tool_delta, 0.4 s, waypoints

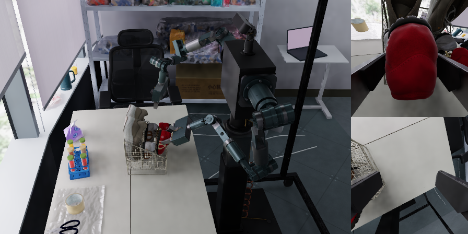R -105 1149 1837, -15 97 21, 32 -15 94, 80. L -55 1167 1513, -80 56 21, 14 -16 98, 67. Camera 1386, 0 56 83, 100 0 0

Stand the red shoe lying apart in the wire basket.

R500500500 L475493523500500500460
